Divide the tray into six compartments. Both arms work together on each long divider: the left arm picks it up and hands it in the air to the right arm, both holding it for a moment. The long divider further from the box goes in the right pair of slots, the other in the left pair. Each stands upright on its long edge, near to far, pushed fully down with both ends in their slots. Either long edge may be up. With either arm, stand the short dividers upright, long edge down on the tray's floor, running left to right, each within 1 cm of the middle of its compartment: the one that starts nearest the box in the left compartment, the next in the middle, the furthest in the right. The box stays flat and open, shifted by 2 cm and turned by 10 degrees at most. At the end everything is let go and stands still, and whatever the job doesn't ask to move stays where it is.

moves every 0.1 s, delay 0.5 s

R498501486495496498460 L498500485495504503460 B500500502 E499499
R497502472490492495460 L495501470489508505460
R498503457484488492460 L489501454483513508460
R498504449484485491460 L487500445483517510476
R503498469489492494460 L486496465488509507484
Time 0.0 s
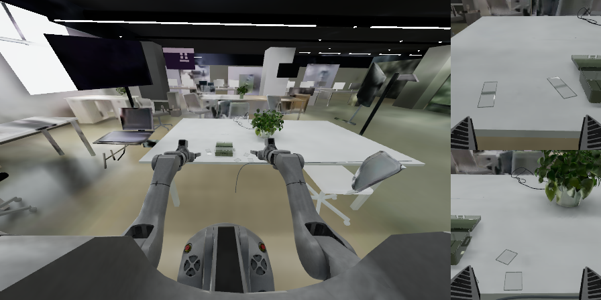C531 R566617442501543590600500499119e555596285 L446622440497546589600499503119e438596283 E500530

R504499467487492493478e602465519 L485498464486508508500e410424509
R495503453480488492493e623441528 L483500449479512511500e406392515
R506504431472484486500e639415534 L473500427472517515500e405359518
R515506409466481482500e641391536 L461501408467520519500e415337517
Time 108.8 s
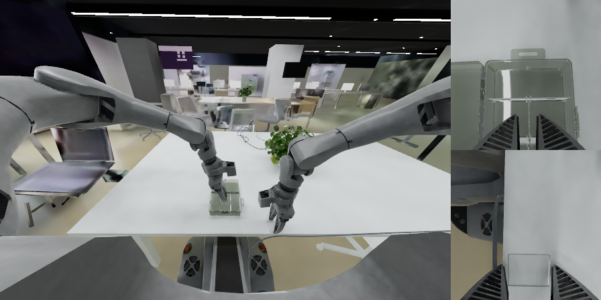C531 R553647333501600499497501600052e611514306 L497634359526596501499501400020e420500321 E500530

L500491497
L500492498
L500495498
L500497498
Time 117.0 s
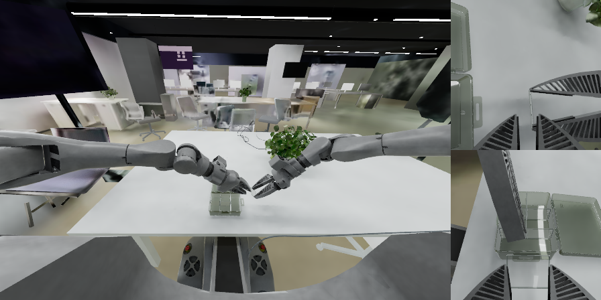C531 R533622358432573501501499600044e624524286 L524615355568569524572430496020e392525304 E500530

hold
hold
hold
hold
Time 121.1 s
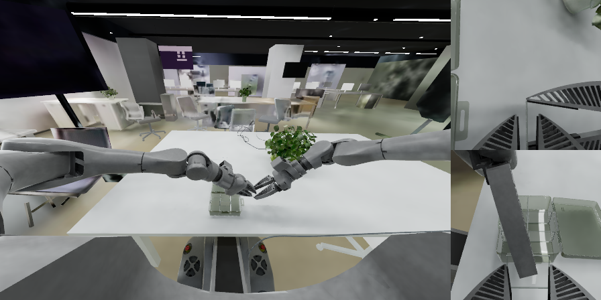C531 R533622358429571501501500600044e624525286 L532622358568568525571429500015e398530309 E500530

L500500500500500500505
L500500500500500500505
L500500500500500500496
hold
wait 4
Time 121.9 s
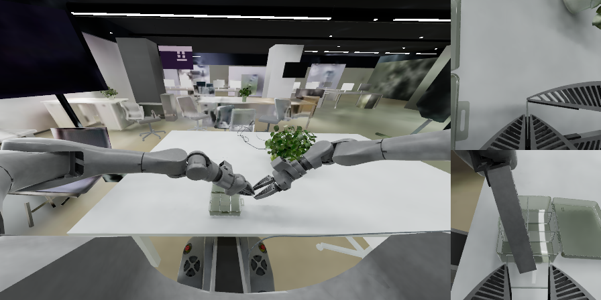C531 R533622358429571501501500600044e624525286 L532622358568568525571429500001e398530309 E500530

hold
hold
hold
R500500500500500500514
R500500500500500500507
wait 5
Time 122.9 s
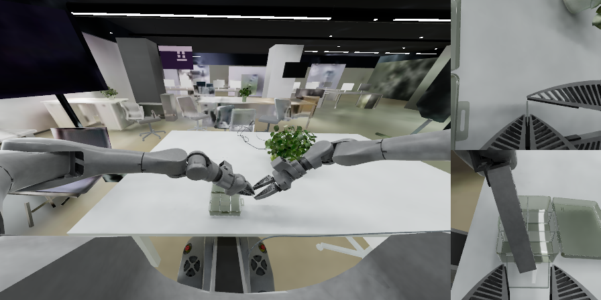C531 R533622358429571501501500600051e624525286 L532622358568568525571429500001e398530309 E500530

R502499500
R503497500
R505494500 L496498499503506502500
R507492501 L491497498506512504500
R508492501 L487498502510519507500
R508493501 L485500503512523508500
R508493501 L486500503512524509500
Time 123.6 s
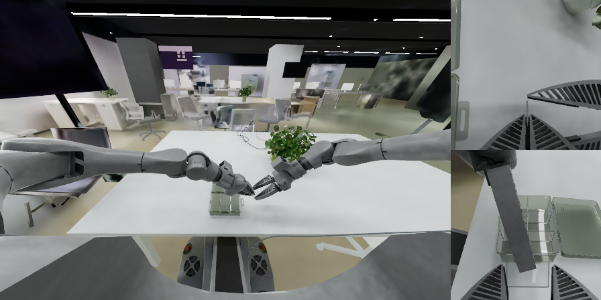C531 R533622358429571501501500600052e624525286 L532622358568568525571429500001e398530310 E500530

R509493500e501491497 L487500502512524509500
R509493500e501490497 L488500503513525509500
R506486506 L488501502513525509500e514488509
R505488503 L488501502512524509500e514490508
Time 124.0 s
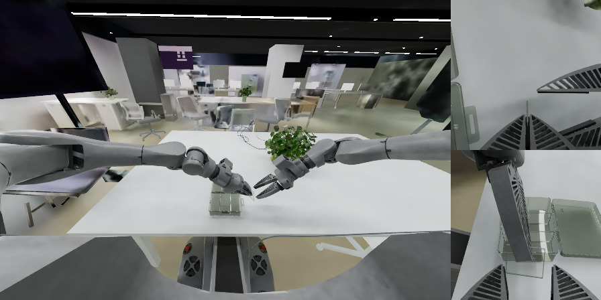C531 R535620358429570500501500600052e624525284 L528622357568571518573435478001e399526311 E500530

R507491501 L488501500512524508500
R507492501 L488501501512525509500
R508492501 L489500502512524509500
R508493501e501490498 L489500502512524509500
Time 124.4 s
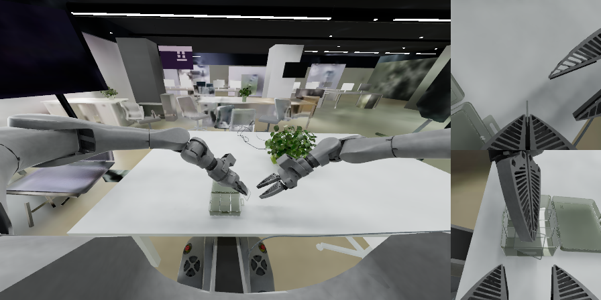C531 R538618357429571500501501600052e625523283 L523622357563577508566451443001e403519315 E500530

R509493501e501489498 L489499501512524508500
R506486506 L490499501513525508500
R505488503 L492499501513525508500
R506491501 L496507500510520506500e509496503
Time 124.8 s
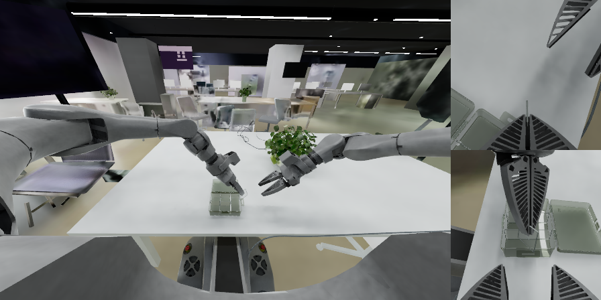C531 R540614358429570500501500600052e625522282 L518623358555584501546471416001e409514318 E500530

R507492501 L498516500508515504500e507505503
R507494501e501492498 L500516496503508501500
R507495500e500491498 L502509495500503500500
R502492504 L502503499
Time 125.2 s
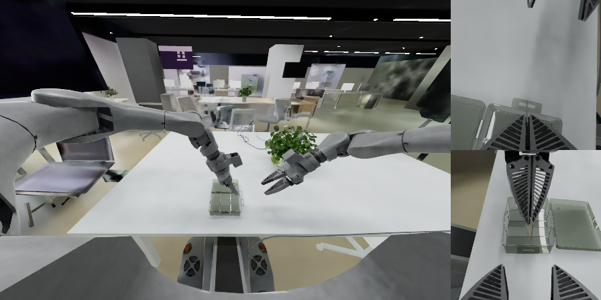C531 R543612357429571500501500600052e626520281 L512625358542591499517491402001e414508320 E500530

R500494504 L501502500
R500497502
R499498501
R499498500
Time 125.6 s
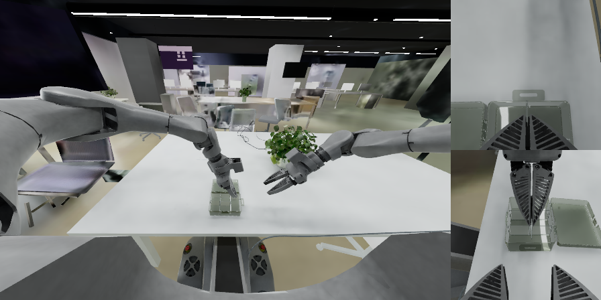C531 R546611357429571500501501600052e626519280 L510630359537593500500500400001e417508321 E500530

R499498500
hold
hold
hold
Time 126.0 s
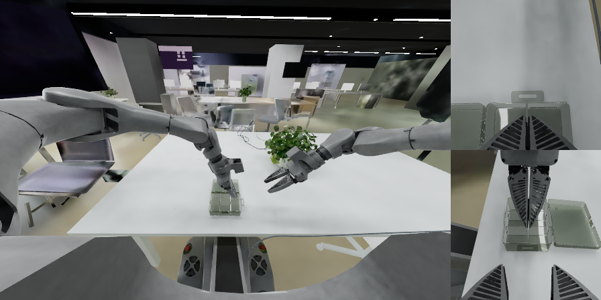C531 R546609358429571501501500600052e626518280 L511630358537593499500499400001e417508321 E500530

hold
L500501500
hold
L500501500
L500501500
L500502500
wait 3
L500501500
hold
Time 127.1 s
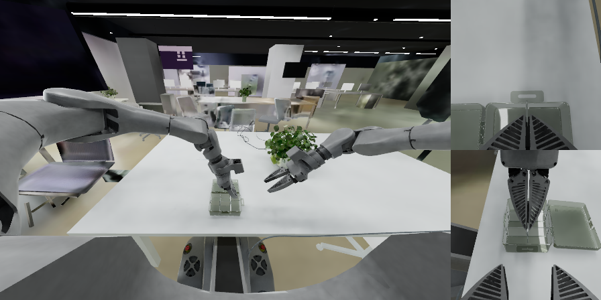C531 R546609358429571501501500600052e626518280 L511631358537593499499500400001e417508321 E500530

L500502500
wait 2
L499501500
L498501500
L498500500
L497500500
